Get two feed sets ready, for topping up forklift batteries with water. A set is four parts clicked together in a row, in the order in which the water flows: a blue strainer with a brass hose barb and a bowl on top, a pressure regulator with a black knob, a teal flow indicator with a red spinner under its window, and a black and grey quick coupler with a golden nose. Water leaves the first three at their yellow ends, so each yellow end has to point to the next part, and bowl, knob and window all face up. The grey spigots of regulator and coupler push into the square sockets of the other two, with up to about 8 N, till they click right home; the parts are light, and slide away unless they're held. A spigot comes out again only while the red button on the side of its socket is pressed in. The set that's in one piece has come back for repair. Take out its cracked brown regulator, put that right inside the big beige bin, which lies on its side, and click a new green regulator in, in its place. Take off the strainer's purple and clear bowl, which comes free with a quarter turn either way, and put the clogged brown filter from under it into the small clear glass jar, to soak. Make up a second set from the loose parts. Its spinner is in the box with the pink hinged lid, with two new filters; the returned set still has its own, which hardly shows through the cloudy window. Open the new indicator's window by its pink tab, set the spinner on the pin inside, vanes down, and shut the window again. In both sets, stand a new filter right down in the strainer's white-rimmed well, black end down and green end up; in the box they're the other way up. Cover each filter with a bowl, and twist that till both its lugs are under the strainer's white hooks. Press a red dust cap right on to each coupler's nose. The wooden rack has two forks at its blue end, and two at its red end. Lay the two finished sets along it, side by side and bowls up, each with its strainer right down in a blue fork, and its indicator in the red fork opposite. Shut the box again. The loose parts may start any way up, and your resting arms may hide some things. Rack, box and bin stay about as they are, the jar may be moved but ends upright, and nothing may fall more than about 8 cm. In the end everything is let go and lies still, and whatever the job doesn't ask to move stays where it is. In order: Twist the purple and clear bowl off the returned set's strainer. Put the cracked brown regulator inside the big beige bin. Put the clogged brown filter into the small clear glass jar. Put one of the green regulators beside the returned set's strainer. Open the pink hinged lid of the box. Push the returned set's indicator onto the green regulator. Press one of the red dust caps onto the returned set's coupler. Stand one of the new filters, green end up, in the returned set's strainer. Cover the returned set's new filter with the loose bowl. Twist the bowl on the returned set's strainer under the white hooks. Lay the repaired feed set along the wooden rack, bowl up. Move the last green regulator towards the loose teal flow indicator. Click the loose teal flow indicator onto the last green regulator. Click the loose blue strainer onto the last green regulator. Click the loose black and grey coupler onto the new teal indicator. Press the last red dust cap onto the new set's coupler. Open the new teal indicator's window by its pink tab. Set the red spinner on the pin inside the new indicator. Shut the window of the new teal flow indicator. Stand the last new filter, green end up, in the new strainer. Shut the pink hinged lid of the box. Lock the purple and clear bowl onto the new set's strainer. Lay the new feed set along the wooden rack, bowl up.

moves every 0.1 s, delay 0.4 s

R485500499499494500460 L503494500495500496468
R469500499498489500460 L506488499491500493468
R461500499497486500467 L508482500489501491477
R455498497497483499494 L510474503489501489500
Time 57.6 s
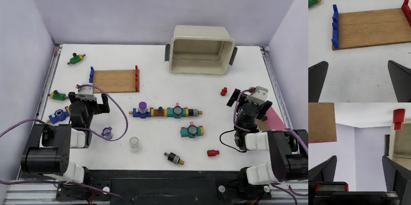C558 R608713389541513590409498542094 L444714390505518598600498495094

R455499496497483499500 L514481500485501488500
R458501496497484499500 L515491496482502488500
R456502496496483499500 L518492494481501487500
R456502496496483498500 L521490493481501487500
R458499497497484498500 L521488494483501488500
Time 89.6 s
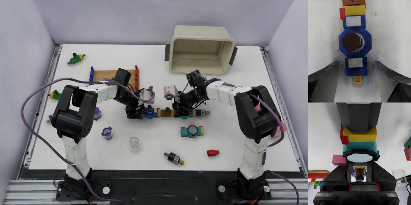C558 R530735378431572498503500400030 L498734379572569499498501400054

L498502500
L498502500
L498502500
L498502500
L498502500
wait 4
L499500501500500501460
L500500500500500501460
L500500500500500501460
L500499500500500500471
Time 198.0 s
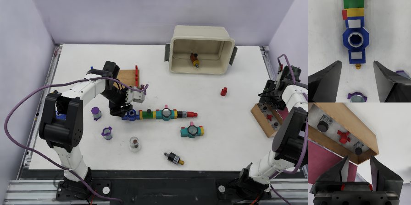C558 R630720384521587545409500541045 L478724375551586501502500400050

R499501499
R498501499
R499501499
R499506499500499500482
R500511499500500500482
R499514499500499500487
R499515499
R499514500
R500513502
R500513502
R500514502
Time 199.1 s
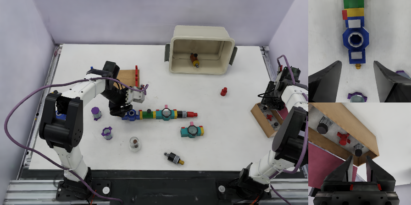C558 R629722383521587544409500541028 L478724375551586501502500400050

R500512501
R501508502
R500507501
R500506500
R499506500
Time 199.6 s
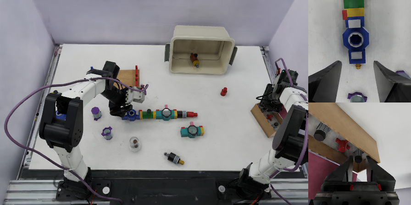C558 R629725383520587544409500541028 L478724375551586501502500400050

R499505499
R499505499
R499504498
R499503497
R498502497
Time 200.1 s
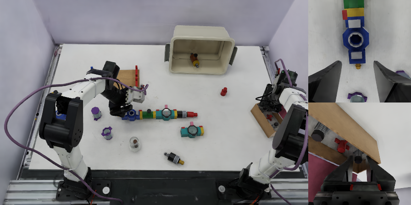C558 R630726384521587545409500541028 L478724375551586501502500400050

R498502497
R498502497
R498502497
R498502497
R498502497
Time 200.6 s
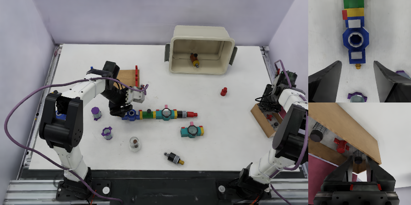C558 R630727384521586546409500541028 L478724375551586501502500400050

R499502497
R499502497
R498502497
R498501497
R498502497
R499501497
R499502497
R499501498
R499501498
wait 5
R500499501500501500473 L500500500500500500510
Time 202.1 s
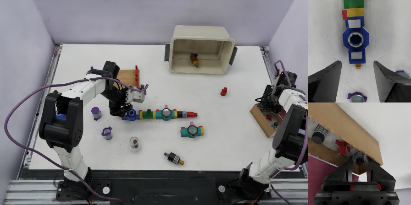C558 R630727383521587545409500541028 L478724375551586501502500400050

R500499501500501500473 L500500499500500500510
R502498503501501499483 L500500499500499500507
R502497504501501499487
R502497504501501499487
R502497504501501499487
R502486504 L501491499496493497500
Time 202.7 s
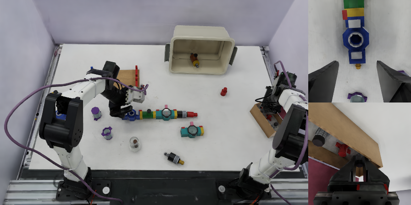C558 R629728382520587544409500541015 L478724375551586501502500400059

R502474504 L502481500492487493500
R502463504 L503472501489482489500
R502456505503500498490 L505465503488480486500
R500451504504500498490 L505464501485479485500
R498447504505501498490 L507463497484479484500
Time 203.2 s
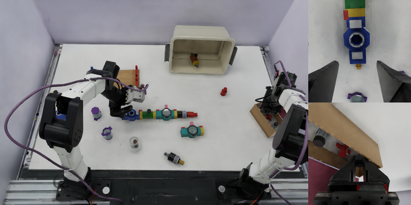C558 R629727382519588543409500541015 L479724375552586502506498400060

R486447505511502499490 L508465496484481484500
R475449506516504500490 L508469495484483485500
R468454505519505501490 L507470495485486486500
R464458506521506504490 L508470497486487487500
R464463507522507506490 L508471497485487487500
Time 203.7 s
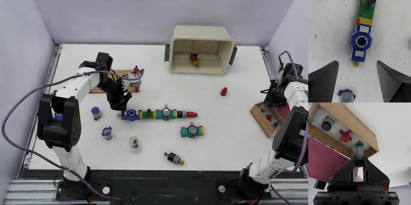C558 R629716383518589542409500541015 L479713379562578506527486405060

R466466510522507507490 L507474498485488487500
R464466514523506508490 L507474498484488487500
R463463517525506509490 L507475499483488487500
R465464517525506509490 L507476498484489487500
R464464517526506510490 L507475499483489486500
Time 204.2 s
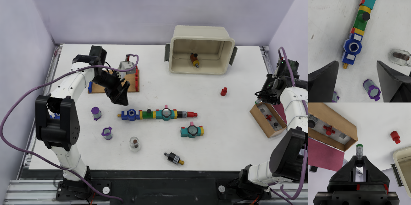C558 R615704381517582555410489543015 L481703380571570508540469414060

R463464518526506512490 L507473499483489486500
R468465518524506511490 L507475501484490487500
R467465518525506513490 L508474501483490486500
R466464518525506514490 L509472501482490486500
R470467517523505513490 L508475501483491487500
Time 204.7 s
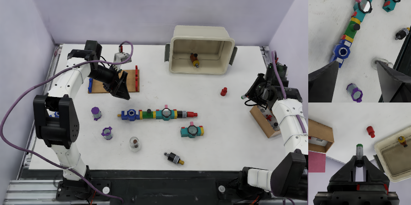C558 R599697382509573568414471543015 L482695381578562508547452426060

R467464517524505515490 L508473502482491486500
R466463518525505517490 L509472503481491485500
R470467516523504515490 L508474503483493487500
R467465517523504517490 L510473505482493486500
R465462518524504519490 L511472506480493485500
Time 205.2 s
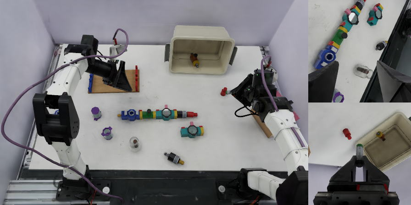C558 R584692383500562578421452538015 L484687384584554509548435441060

R470464516522504517490 L510476505482494487500
R468463515522503520490 L511476508481494486500
R467460516523503522490 L514476510480494485500
R472462514521502520490 L512478509483495487500
R468462514521501522490 L516480513483496486500
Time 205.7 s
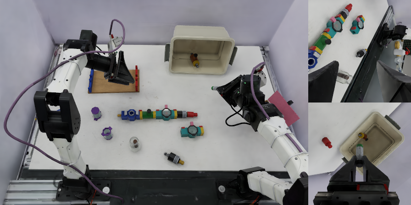C558 R569690384489551585431434531015 L487680387589544509543420459060

R465462514521501524490 L519481516482497485500
R471465513518501521490 L517484514486498487500
R467467512517499523490 L524489512489499489500
R466463513518499526490 L531491510491500490500
R472465511517500522490 L527493506494501492500
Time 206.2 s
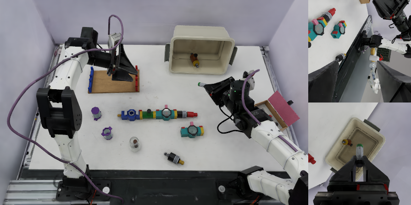C558 R555687385478537590447417521015 L490674391594533508534407484060

R468466509516498524490 L518493502497501494500
R467462509517498527490 L507491501500501495500
R460461509517496531490 L502493500501501496500
R456464507516494533490 L501494498501502497500
R471461505515496527490 L501495497501502497500
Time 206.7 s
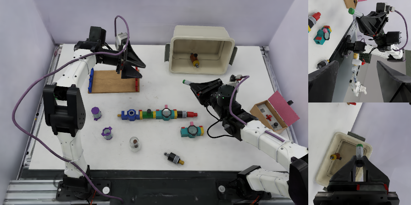C558 R543687386468527591463408515015 L498674395596527507527404497060

R475456504515496527490 L501496497
R477454502515496526490 L500497498
R474458501514495525490 L500498498
R480463500512496520490 L500498498
R484459500512496520490 L500499499
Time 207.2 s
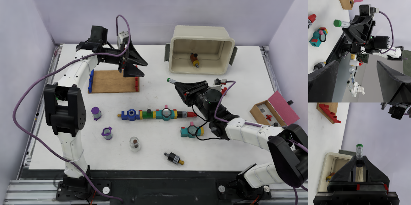C558 R528687389457514589487401509015 L499673396597524506524403497060

R487454500513497519490
R485456500513496518490
R485460499512496517490
R487460499512497516490
R488460499511497516490
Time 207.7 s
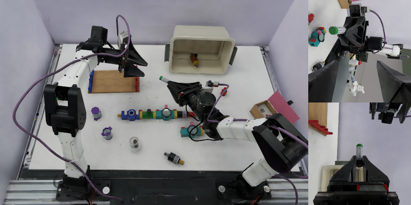C558 R522687389453506588501400508015 L499673396597523506523403497060

R489460499511497515490
R490461499511497514490
R493463499511498512490
R496464498511498511490
R497465497510499510490
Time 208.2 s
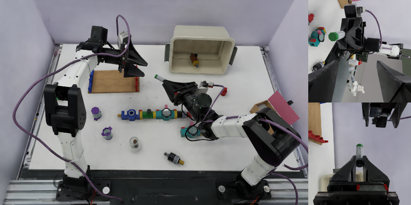C558 R517686389450500586511401507015 L499673396597523506523403497060

R498465497510499509490
R498466497510499508490
R498467498510499508490
R499469498509499508490
R499475498507499506490
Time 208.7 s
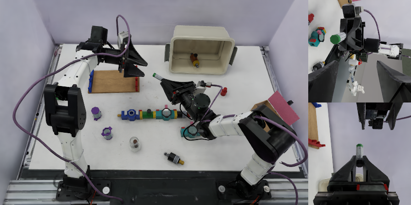C558 R516684390449497586515401506015 L499673396597523506523403497060

R500484497505499504490
R500491498503500502490
R501495498
hold
hold
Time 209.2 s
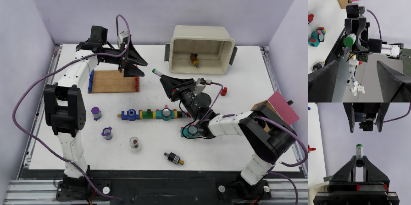C558 R515678390449489585521402500015 L499672396597523506523403496060

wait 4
L503501501
L505502502
L505502503
L508503504500501500500
R500502500 L510504504
R500503500 L510504504
R500504501 L511505506
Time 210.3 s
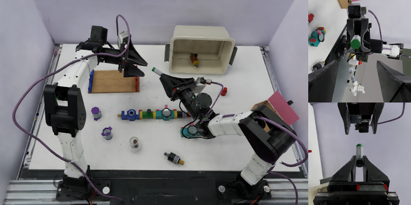C558 R515676389449486585523403497015 L499672396597523506523403497060

R500504501 L511506507
R500503501 L510507508
R500504501 L511509507
R500503500 L512511507
R500503500 L511512507
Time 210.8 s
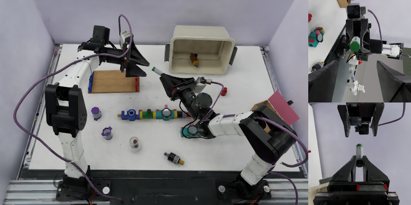C558 R515675389449485585523403497015 L502672395597522505522403496060

R500502500 L512513506
L512514506498499502500
L510515506498499502500
L511515506498499502500
L511516507497499502500
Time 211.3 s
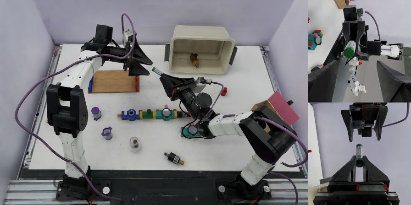C558 R515676389449486585523403497015 L505671396598521504521402494060

L510516507497498502500
L508517507497498502500
L506517507497498502500
L504516507497498502500
L504516506497498502500
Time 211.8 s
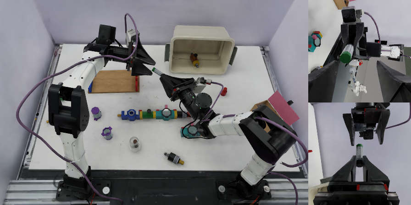C558 R515676389449486585523403498015 L507670396598521504521403493060

L504516506497498502500
L504515505497499502500
L503511505
L502509504
L501505503
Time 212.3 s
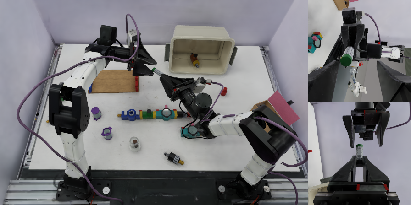C558 R515676389449486585523403498015 L508671396598521504522403493060

hold
L500496500
L500496500
L500496500
L500496500
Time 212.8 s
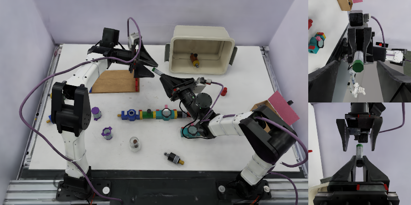C558 R515676389449486585523403498015 L509676397597523504523403497060

L500496500
L500497499
L500498499
hold
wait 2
L500499499500500499460
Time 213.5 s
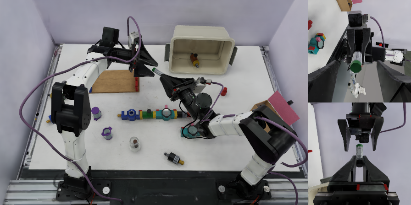C558 R515676389449486585523403498015 L509675398597523505523403496060

L500499499500500499460
L500499499500500499460
L500499499500500500479
L500500499500500500484
L499500499500500500486
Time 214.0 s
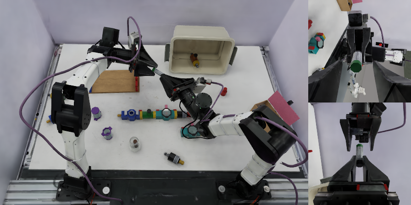C558 R515676389449486585523403498015 L509675398597523505523403496035

L499500499500500500486
L499500499500500500486
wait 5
R500501500500499500521
R500501500500499500521
R500501500500499500519
L500498499
L500498499
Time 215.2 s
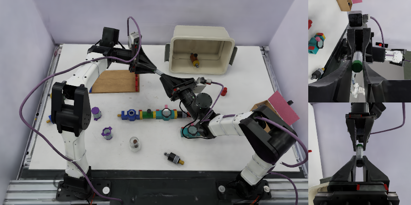C558 R515676389449486585523403498015 L509675398597523505523403496015

L500498499
L500498499
R505502490 L492499494505498505490
R511504480 L483500489510496511490
R522502475 L476503484514494517490
R531492476503501502500 L473505482516493521490
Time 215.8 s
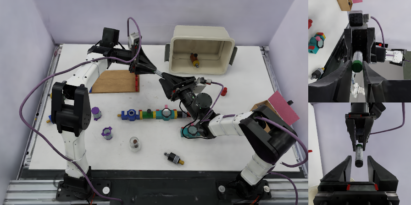C558 R515676389449486585523403498034 L509676398597523505523403497015

R538487485504501503500 L471511485515492522490
R544484494504501504500 L471521489514492524490
R536485500504500504500 L476525496509493520490
R519487498503498503500 L477530497509494521490
R503490496503496503500 L476531497510495523490
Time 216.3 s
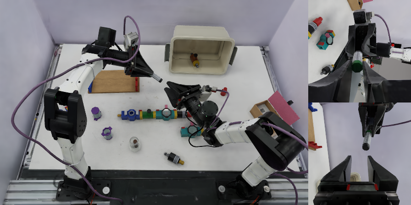C558 R522681382448491585519402502034 L505673391593534511535408484015

R497492495502496502500 L475532495511495525490
R499493497502498502500 L475530495513496526490
R500493498502499503500 L477531496514497527490
R500493498502500503500 L479534496514498528490
R501493499502500503500 L482535497513499529490
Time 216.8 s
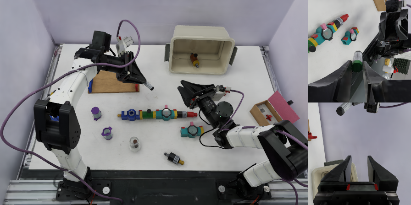C558 R533679382449489585520402499034 L498679386583552521556421475015

R501494499 L481535499513499529490
R501495500 L481534503514500529490
R500497500 L481533505514500529490
L482531507515501529490
L483530509515501528490
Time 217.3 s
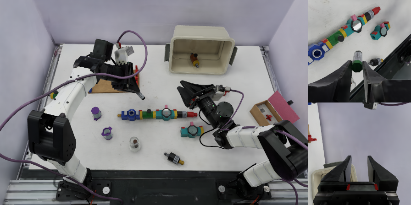C558 R532678381448487585522402499034 L492689381565569531575445465015

L483529510515501528490
L484525511514501526490
L486518513512500521490
L489514514510498515490
L490512514508497510490
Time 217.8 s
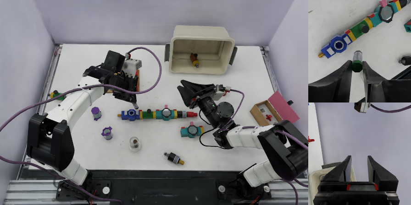C558 R533677381448486584523403498034 L489701377543582537586475456015

L493512512506497507490
L495511510505498505490
L497510510505498504490
L498511510505498504490
L498511509504498504490
